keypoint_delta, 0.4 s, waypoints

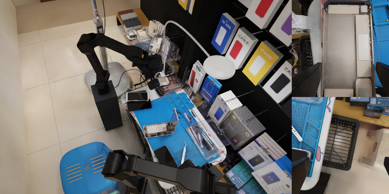R 222 794 148, 32 92 24, 59 0 -81, 86. L 61 870 729, 43 90 12, 27 0 -96, 59. Camera 975, 1 82 58, 100 -1 0

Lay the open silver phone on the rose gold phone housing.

R500500500500500500500500500 L564513526495502513498501491
